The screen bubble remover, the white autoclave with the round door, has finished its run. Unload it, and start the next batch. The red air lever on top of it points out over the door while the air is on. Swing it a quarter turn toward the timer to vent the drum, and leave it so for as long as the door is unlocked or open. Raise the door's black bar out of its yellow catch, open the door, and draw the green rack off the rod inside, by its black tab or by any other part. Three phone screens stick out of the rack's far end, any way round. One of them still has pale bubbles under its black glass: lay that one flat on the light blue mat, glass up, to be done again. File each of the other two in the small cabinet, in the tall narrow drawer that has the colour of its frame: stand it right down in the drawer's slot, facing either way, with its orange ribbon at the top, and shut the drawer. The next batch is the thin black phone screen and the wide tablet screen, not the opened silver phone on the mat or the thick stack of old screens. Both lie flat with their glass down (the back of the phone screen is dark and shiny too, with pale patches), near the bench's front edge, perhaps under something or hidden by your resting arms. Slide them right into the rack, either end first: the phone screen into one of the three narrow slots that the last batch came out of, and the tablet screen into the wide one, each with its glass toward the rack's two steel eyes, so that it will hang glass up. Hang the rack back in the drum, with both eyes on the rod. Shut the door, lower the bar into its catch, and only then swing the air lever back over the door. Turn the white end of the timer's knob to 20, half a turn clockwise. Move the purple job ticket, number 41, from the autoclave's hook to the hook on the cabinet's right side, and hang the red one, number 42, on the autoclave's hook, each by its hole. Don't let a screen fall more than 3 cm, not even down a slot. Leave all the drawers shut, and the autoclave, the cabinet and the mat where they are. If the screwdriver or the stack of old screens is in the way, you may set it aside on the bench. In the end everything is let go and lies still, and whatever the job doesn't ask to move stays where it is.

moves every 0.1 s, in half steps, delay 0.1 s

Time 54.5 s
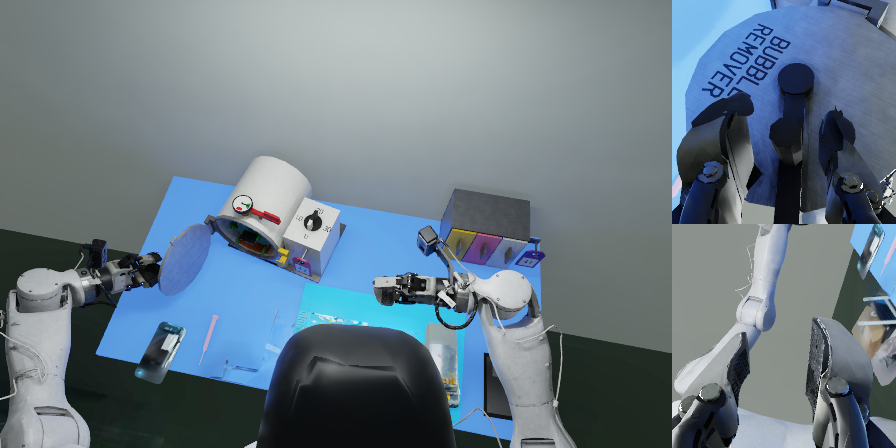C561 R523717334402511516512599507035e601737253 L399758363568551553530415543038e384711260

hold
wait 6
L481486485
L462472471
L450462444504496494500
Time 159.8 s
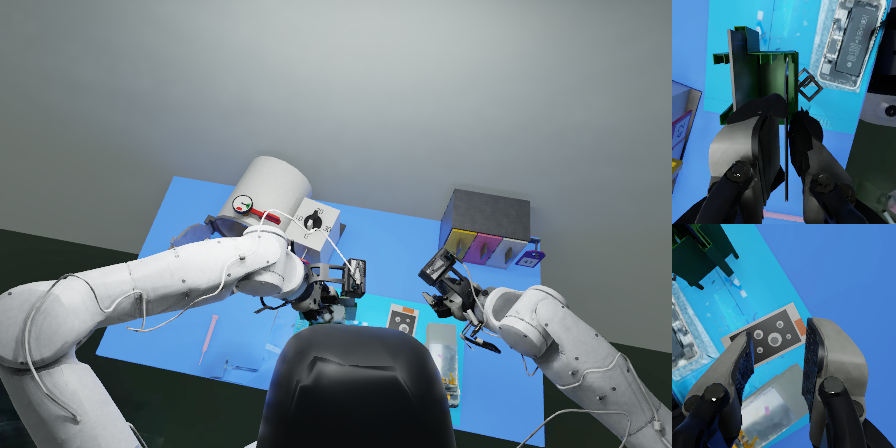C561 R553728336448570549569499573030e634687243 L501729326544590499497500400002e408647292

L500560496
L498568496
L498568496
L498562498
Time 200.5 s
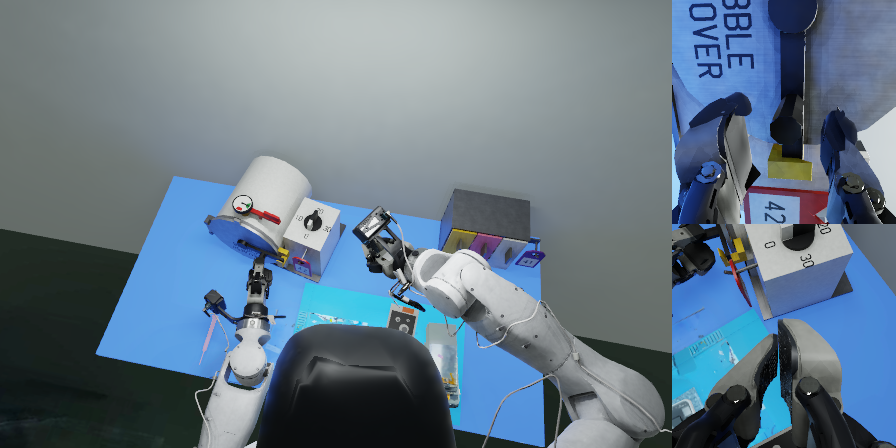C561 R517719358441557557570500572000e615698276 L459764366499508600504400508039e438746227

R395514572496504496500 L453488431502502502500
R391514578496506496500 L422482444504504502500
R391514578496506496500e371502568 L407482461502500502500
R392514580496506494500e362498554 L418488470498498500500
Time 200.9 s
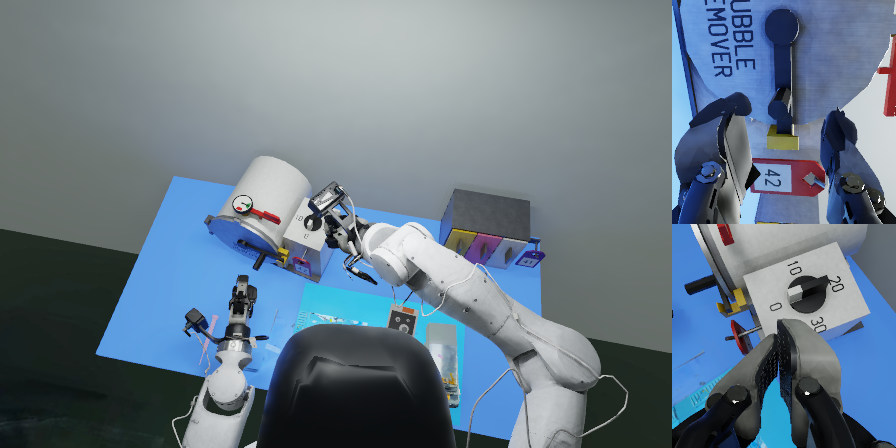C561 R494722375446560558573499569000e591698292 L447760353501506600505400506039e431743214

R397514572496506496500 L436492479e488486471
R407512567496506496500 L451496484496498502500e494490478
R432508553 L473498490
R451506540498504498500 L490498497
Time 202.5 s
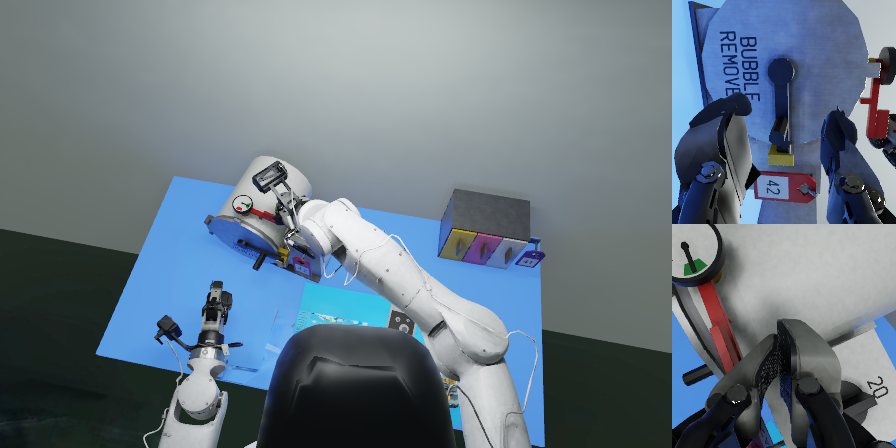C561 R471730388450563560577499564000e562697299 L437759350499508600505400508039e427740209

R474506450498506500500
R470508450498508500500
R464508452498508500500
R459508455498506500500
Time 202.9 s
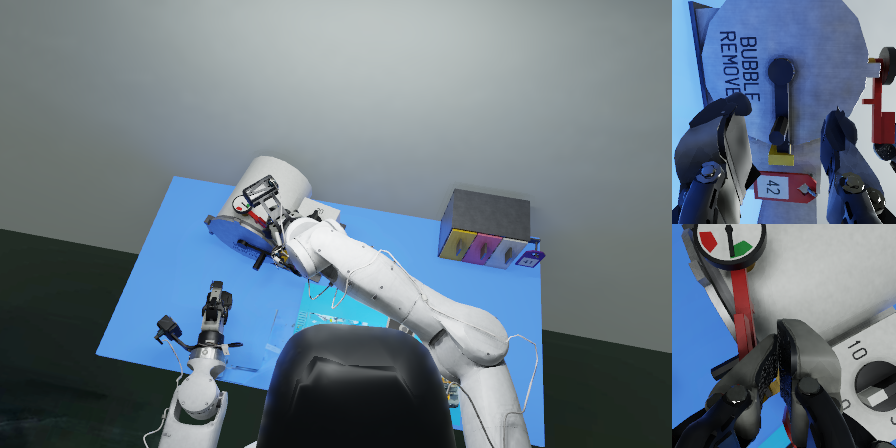C561 R466731379455562564581499558000e561700298 L437759350499508600505400508039e427740209

R455506459498508500500
R451504465498508500500
R448502470500508500500
R450504480500510500500e441506488
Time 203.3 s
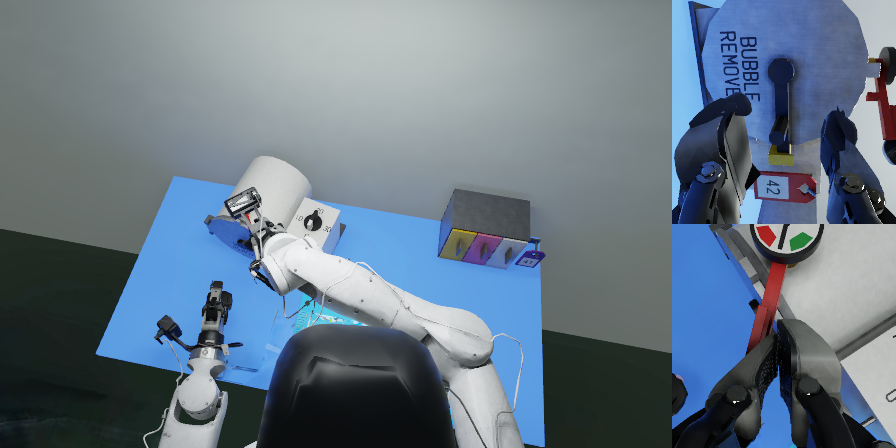C561 R459731374459562567585499553000e555700298 L437759350499508600505400508039e427740209

R449504484498510500500e437504487
R451506488496510500500
R455504493498508500500
R464500499
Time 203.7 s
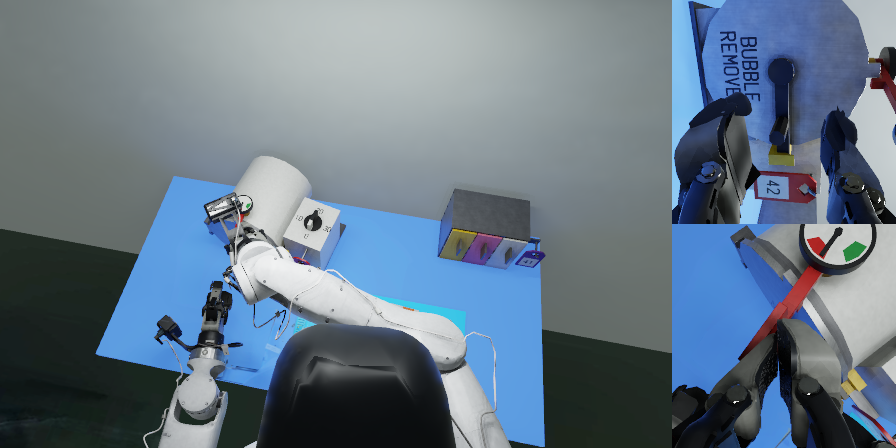C561 R450732372464562569588499547000e544700296 L437759350499508600505400508039e427740209

R472500502500504500500
R484498501
R494498498
hold
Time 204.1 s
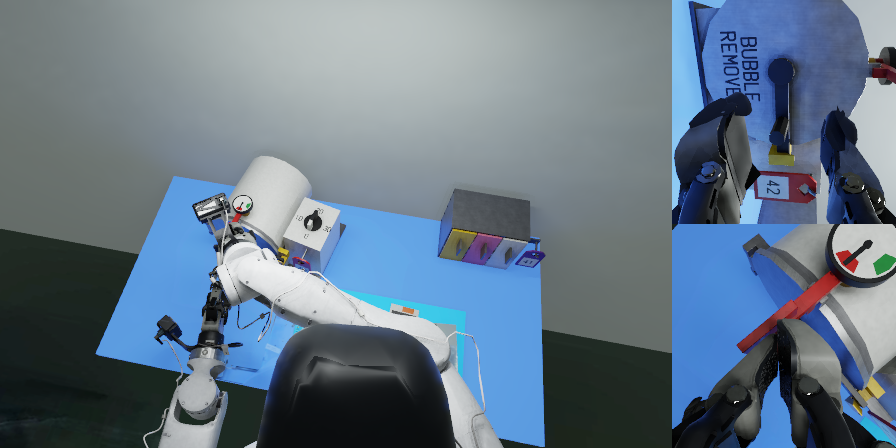C561 R445732372466563570590499545000e538699294 L437759350499508600505400508039e427740209

hold
R521492490500498498530
R543486483500494496530
R551492490505478484522
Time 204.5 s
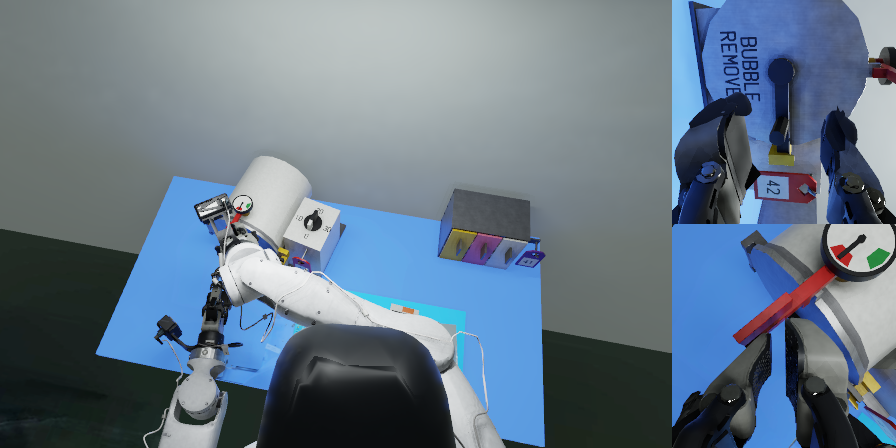C561 R448731371466563570589498545017e541698295 L437759350499508600505400508039e427740209

R548498498510466471505
R549500506513460463500
R549500508513458463500
R551498508513458463500
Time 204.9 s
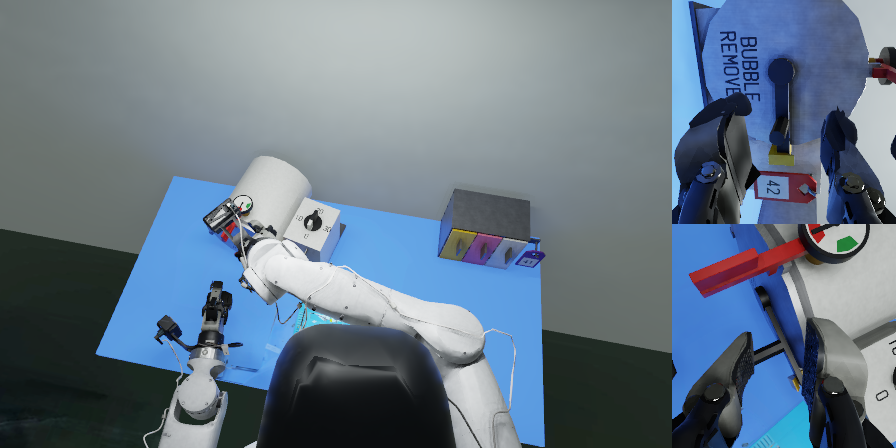C561 R458731370461567564569475568030e554694299 L437759350499508600505400508039e427740209

R551498508513456463500
R551496510511454465500
R553494514512454467500e542480503
R551492516512454471500e540482501
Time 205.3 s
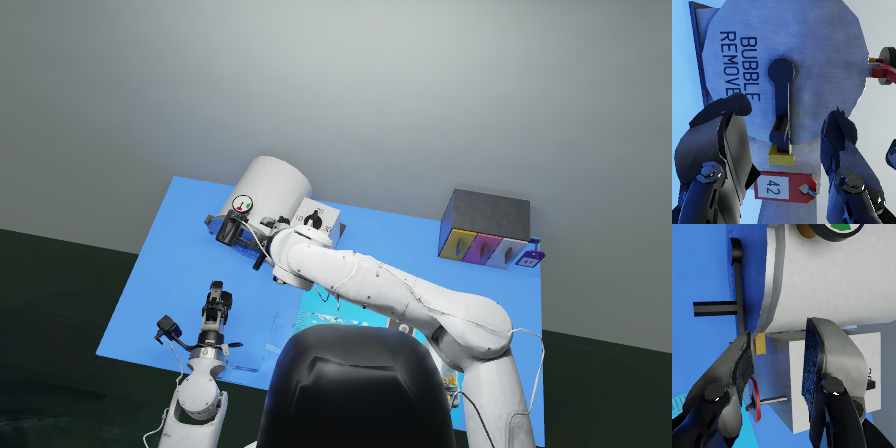C561 R469731372459572556532454583030e564688301 L437759350499508600505400508039e427740209

R547492515510452473500
R547494519512452473500
R548498525514454473500
R546504525516454471500
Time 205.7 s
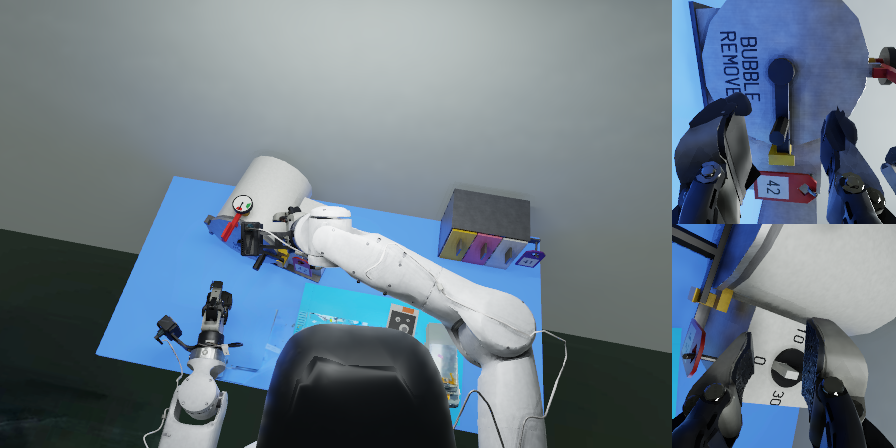C561 R476730374454576547496446584030e569684301 L437759350499508600505400508039e427740209

R544508527516456469500
R540514525515460465500
R536518523515460461500
R530522520515460459500
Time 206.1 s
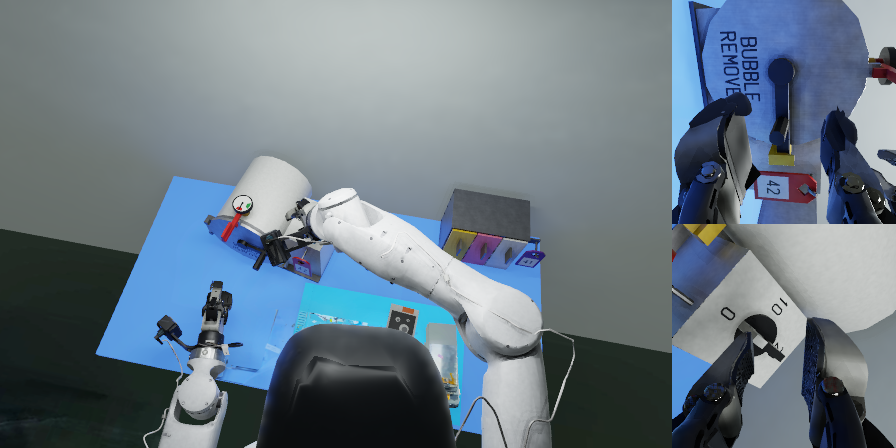C561 R484732378459581541456443569030e570678301 L437759350499508600505400508039e427740209

R532524522515464459500
R527524518513468459500e456450495
R525522516513470461500e451448492
R525514518514476467500
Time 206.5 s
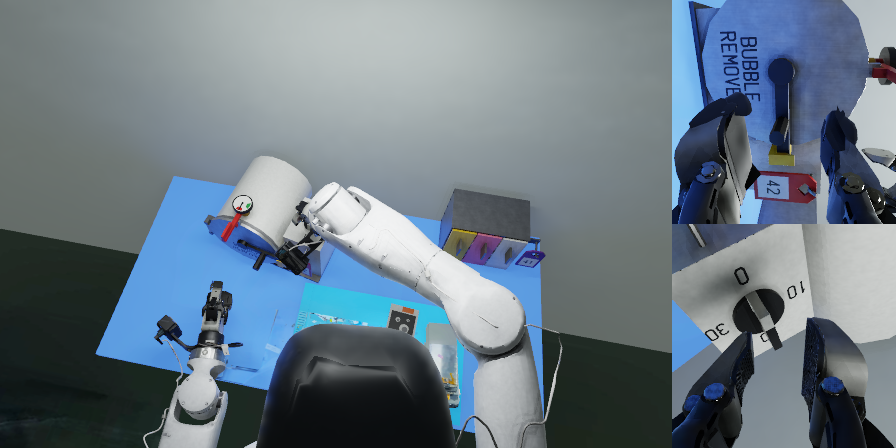C561 R489738382471587540426454548030e562671301 L437759350499508600505400508039e427740209

R523512514510482475500
R508506505505490488500
Re488490497
Re492492497
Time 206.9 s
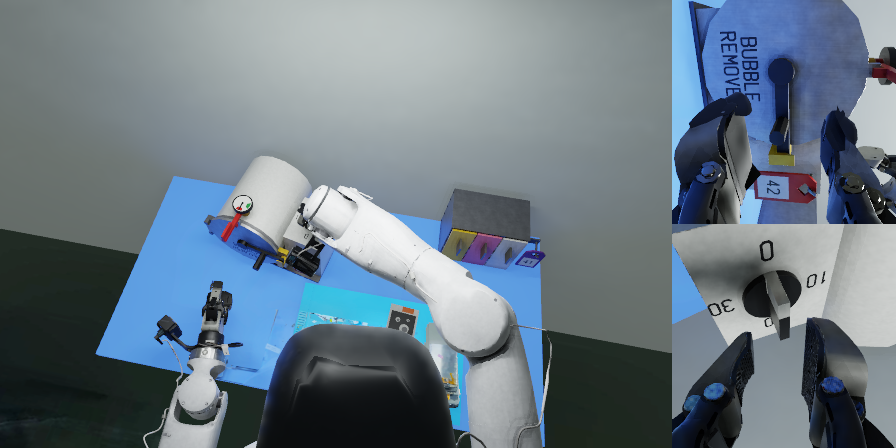C561 R493740384479588542415463537030e558667300 L437759350499508600505400508039e427740209

hold
hold
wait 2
R497516510
R496532522
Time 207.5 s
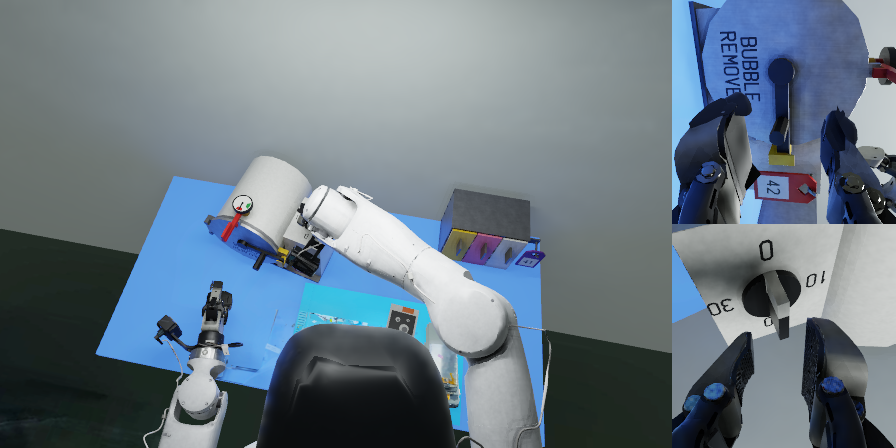C561 R492740385479588542415462537030e555667299 L437759350499508600505400508039e427740209

R496542524
R496538522
R497524512
R500510502
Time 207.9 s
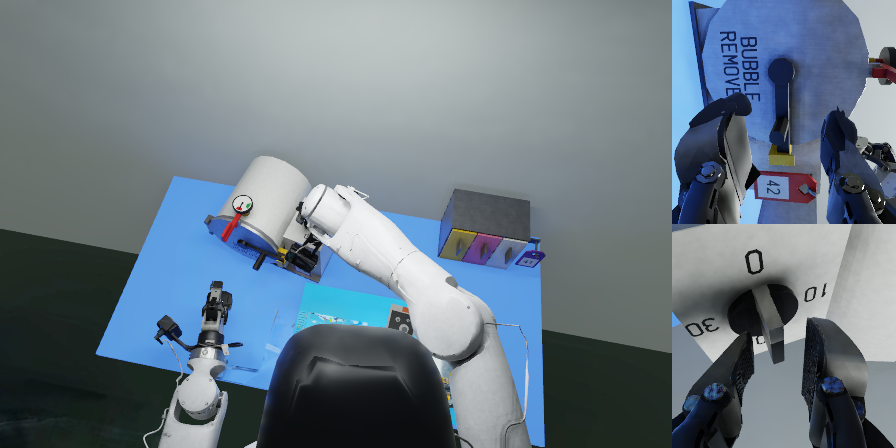C561 R491746388479588542415463537030e551672300 L437759350499508600505400508039e427740209

hold
Re492498499
R502502500498500498494
R502500502500500498494
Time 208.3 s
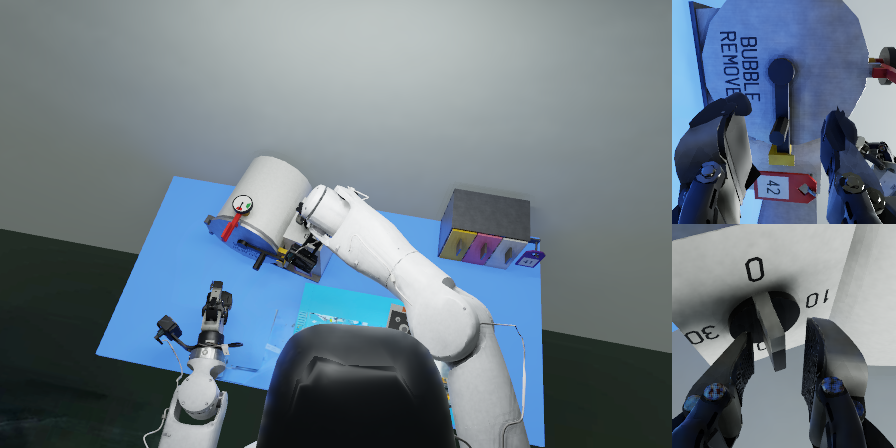C561 R491747388480589541415463537028e550672299 L437759350499508600505400508039e427740209

R502500502500500500488
R502502500500500500488
R500502500500500500490
hold
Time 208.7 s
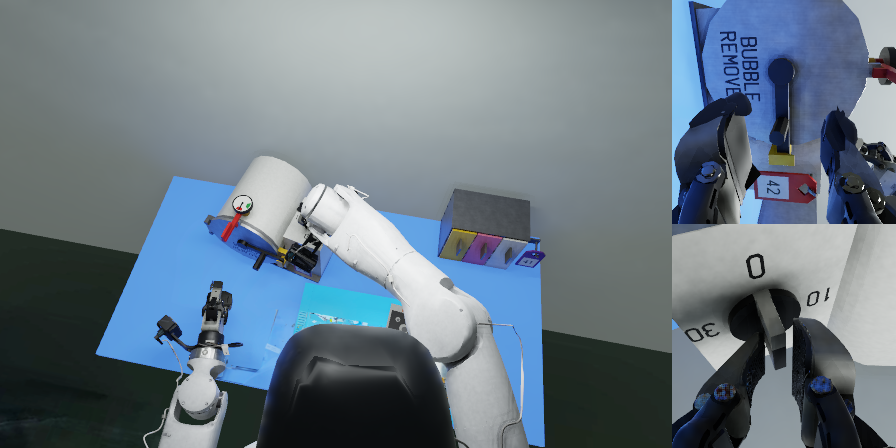C561 R492747389480589541415463537015e549672299 L437759350499508600505400508039e427740209

hold
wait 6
R498500500498512504500
R498500500497522510500
R496500498493534519500
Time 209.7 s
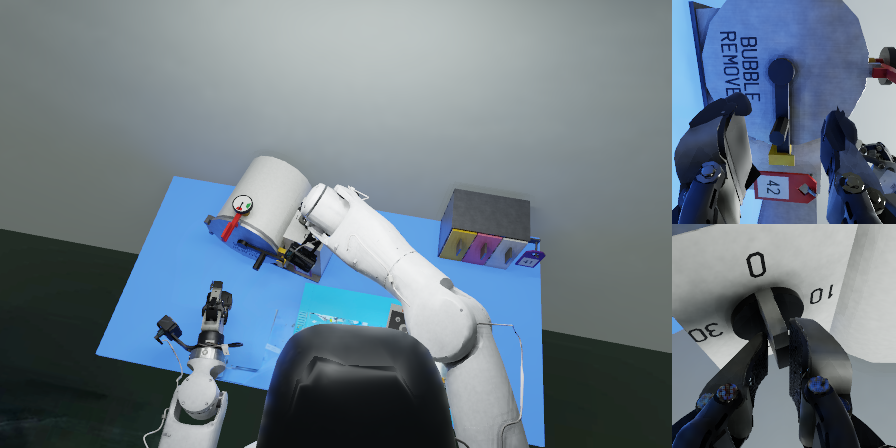C561 R492747389481589542418462543013e549673299 L437759350499508600505400508039e427740209

R496500498490544525500
R496502498488550527500
R494502498488552529500
R494504498488552529500
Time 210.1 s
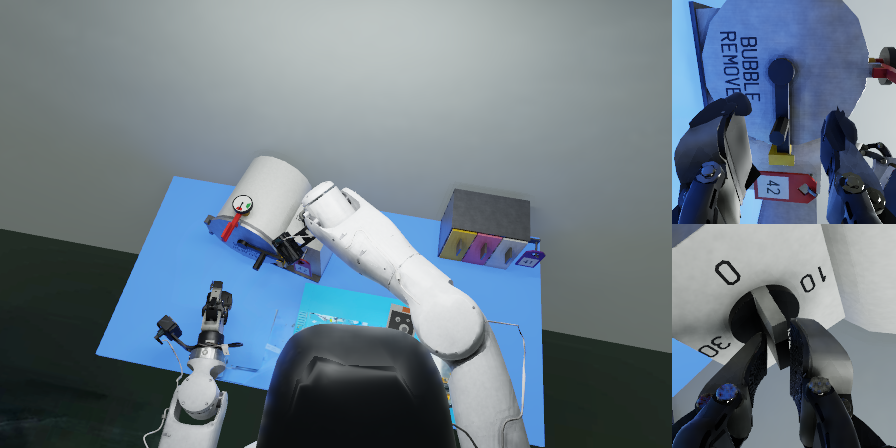C561 R492746389481588542443455569014e551677300 L437759350499508600505400508039e427740209

R494504498488552531500e506514502
R494504498488552531500e506512502
R494504498488550529507
R492504499486550531500
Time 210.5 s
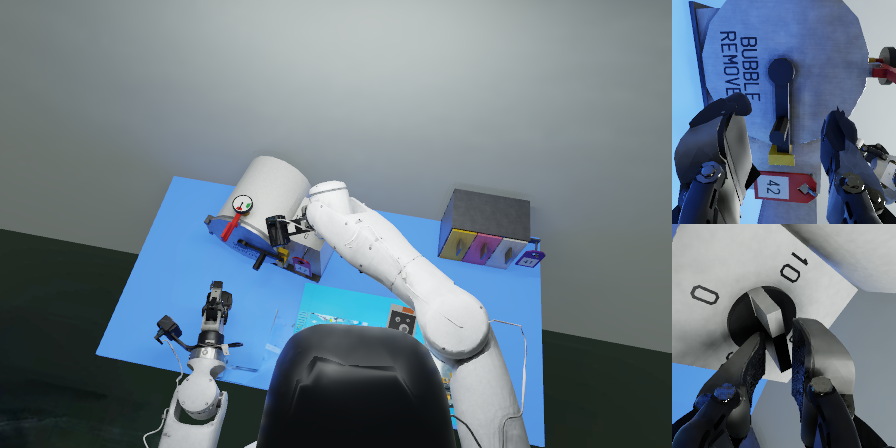C561 R492746389480588543483454587016e553680300 L437759350499508600505400508039e427740209

R492504499486552533500
R494504498486552531500
R496502498486550529500
R498502498486550529500
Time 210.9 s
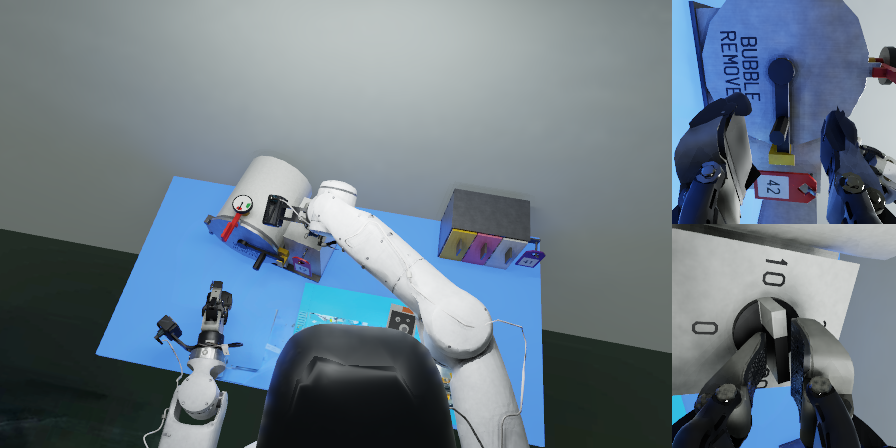C561 R491746389477587543526463589014e554684300 L437759350499508600505400508039e427740209

R500502498484550529500
R500502498484550529500
R500502498484550529500
R500504496484550527500
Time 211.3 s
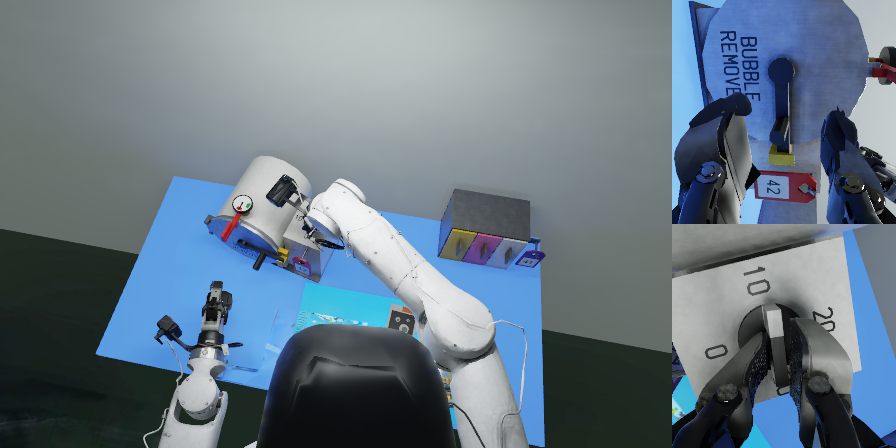C561 R491746389474586544564481575013e554686300 L437759350499508600505400508039e427740209

R500504496482550527500
R498504496482550527500
R498504496482550527500e500528496
R498502496482550527500e500528496
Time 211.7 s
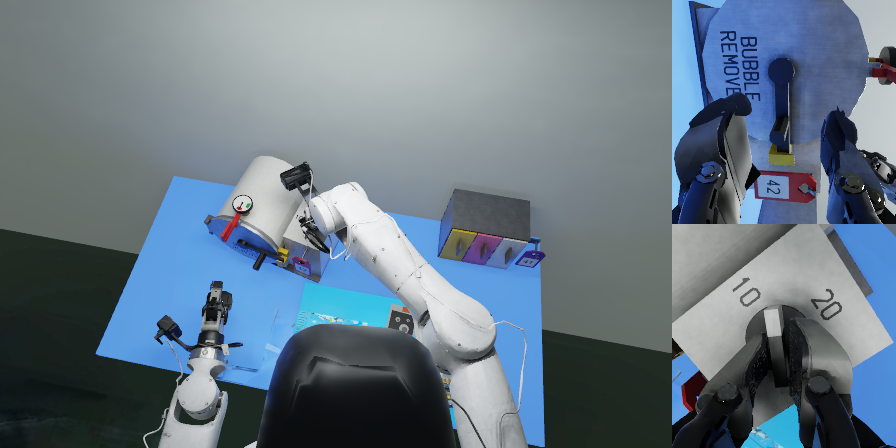C561 R491746389474586543589503546013e555689300 L437759350499508600505400508039e427740209

R498502496482550531500
R498502496482550529500
R498504496482550527500
R498504498482550527500
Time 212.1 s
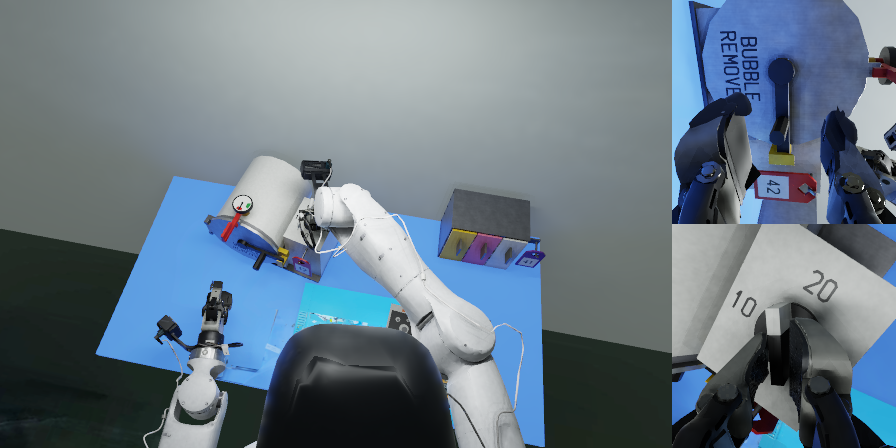C561 R491746389473586543596526508013e555694299 L437759350499508600505400508039e427740209

R498504498482550527500
R498502496482546525500
R496502496484542521500
R496504498489528515500
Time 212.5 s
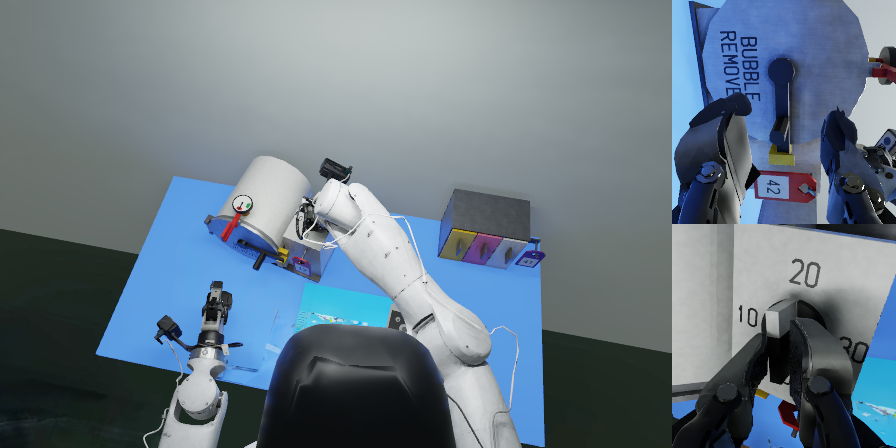C561 R491746389473587542586541471013e553697298 L437759350499508600505400508039e427740209

R496504498495516508500
R498504496496510506500
R496504496496510506500
R496502494496508506500e460536481
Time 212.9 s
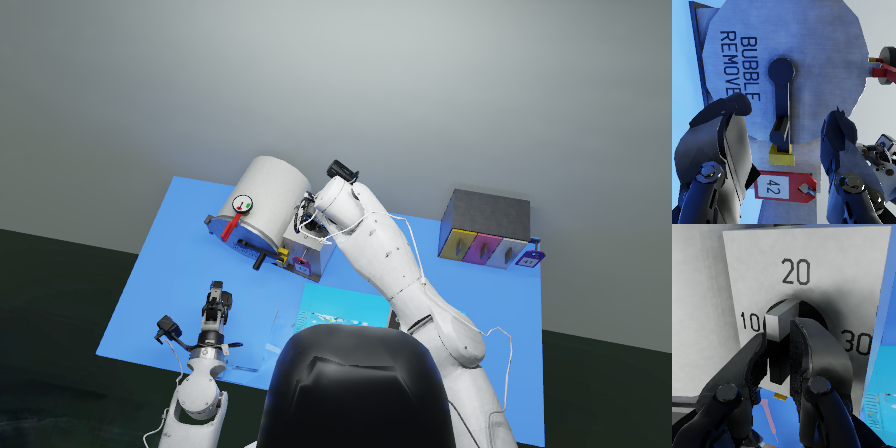C561 R491746390473587541580544459013e550700297 L437759350499508600505400508039e427740209

R495502492498506504500e473530484
R493504490496504506500
R491506493496500506500e504500502
R496504496e510494505
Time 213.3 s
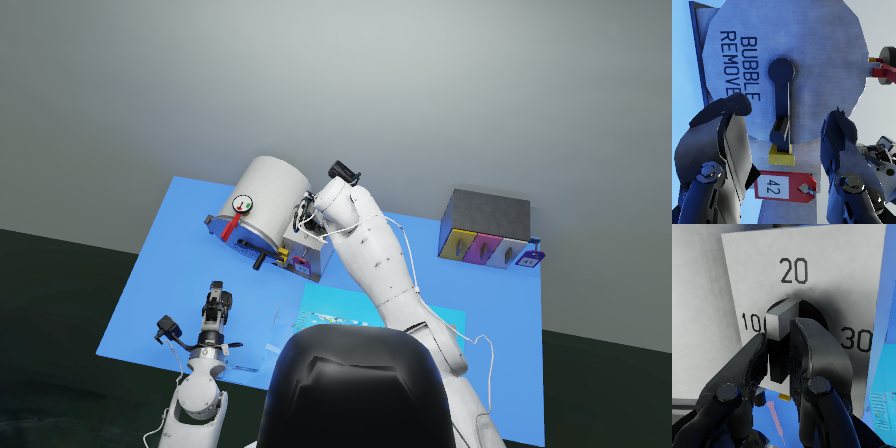C561 R491746390473587542578545457013e545704295 L437759350499508600505400508039e427740209

R498504496
R498504496
R496504496
R496504496
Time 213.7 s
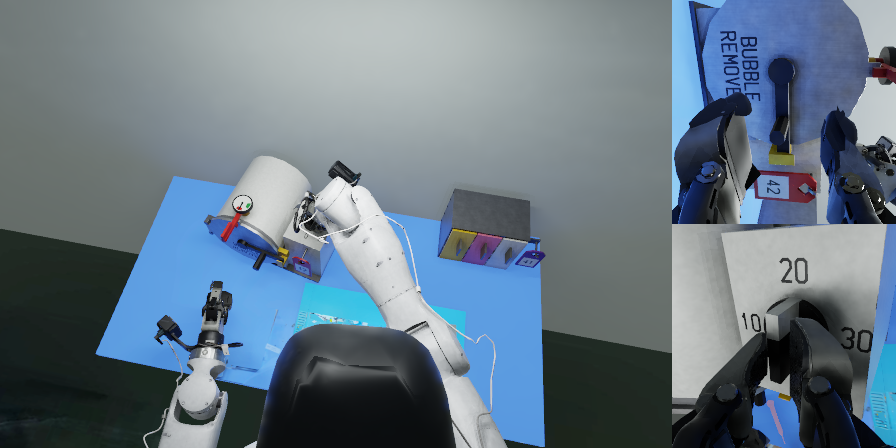C561 R491746390473586542578545457013e546704295 L437759350499508600505400508039e427740209

R498504496
R498504496
R498504496
R498504496
R498504496e504494504
R498504496498500500515
R498502496498500500515
R498500500500500502510
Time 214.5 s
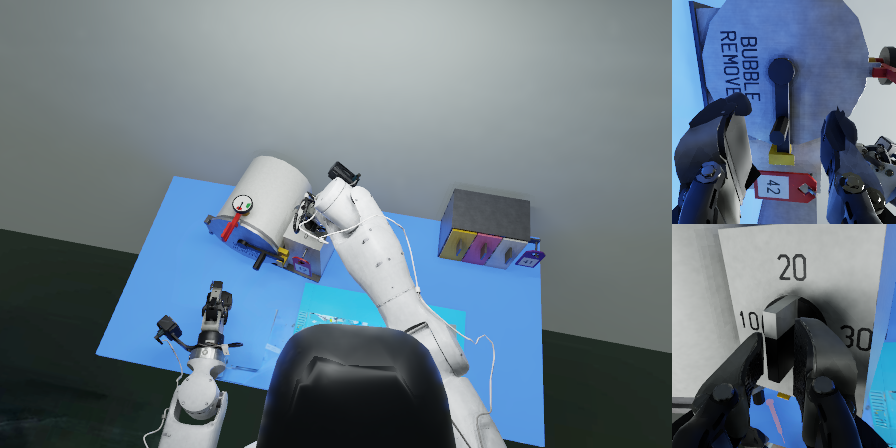C561 R491747389472587541578545457026e546704295 L437759350499508600505400508039e427740209

hold
hold
R502496504
R502496504
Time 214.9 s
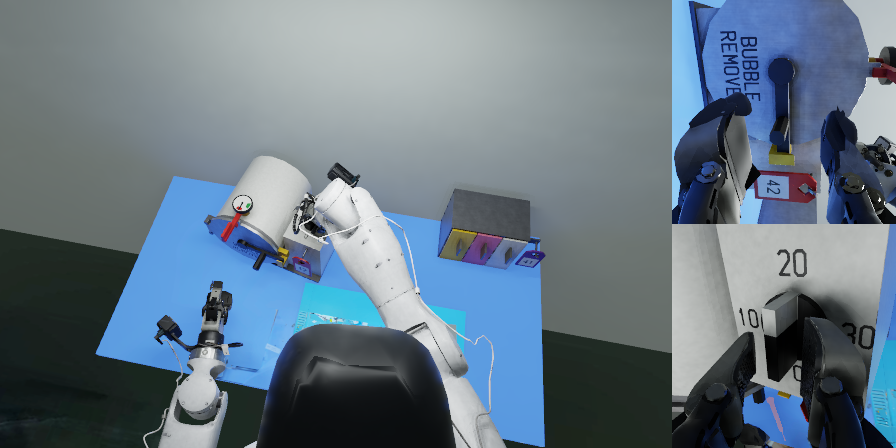C561 R491747389472587541578546457028e546705295 L437759350499508600505400508039e427740209

R502498504
hold
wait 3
R509478489
R516456479
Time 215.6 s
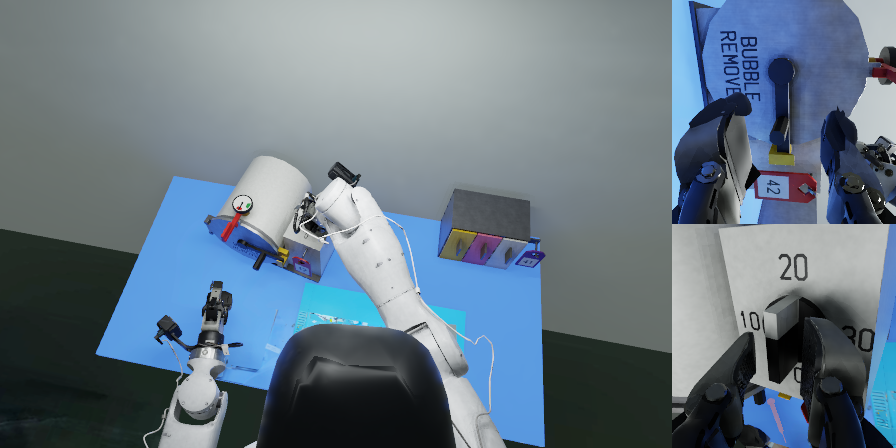C561 R492746389473587542579545457028e546706294 L437759350499508600505400508039e427740209

R541452479516492497500
R575460486531484490500
R607480486538478477500
R611486480542474473500
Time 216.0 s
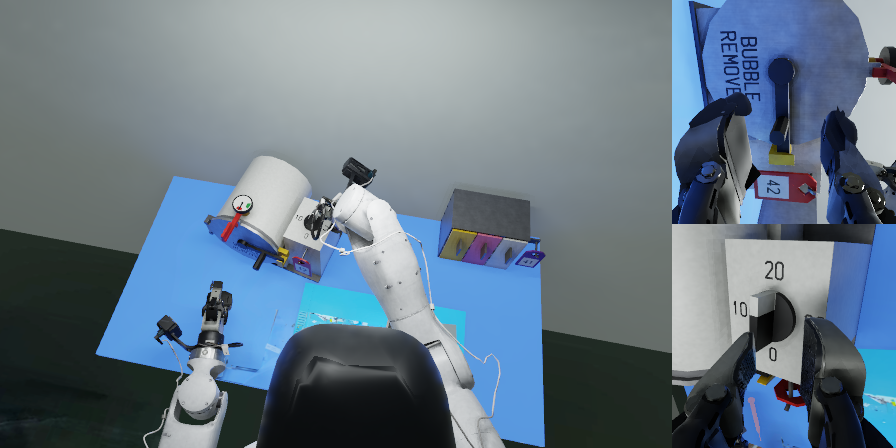C561 R504737386474581552584545471028e553717290 L437759350499508600505400508039e427740209

R609484458535478463500
R608480440527484454500
R592472439518490451500
R582474444514496451500e651420509
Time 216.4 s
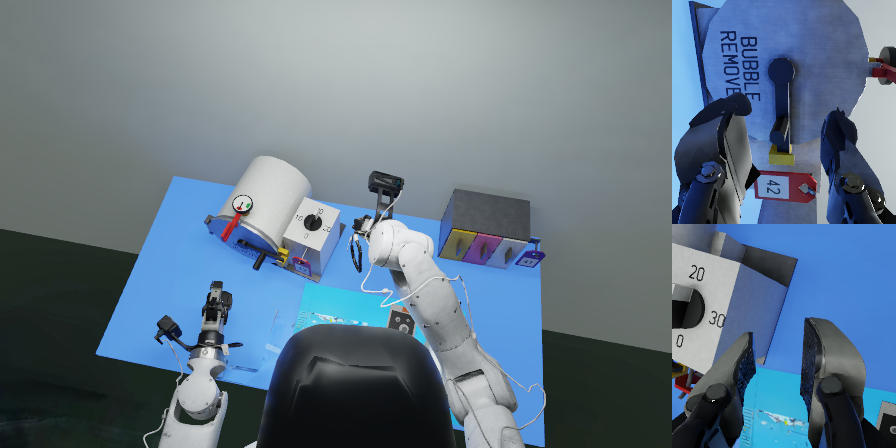C561 R528732376490573567598521492028e578723284 L437759350499508600505400508039e427740209

R563474459511496461500
R554480474510498469500
R525488486505498484500
R508496493500498494500
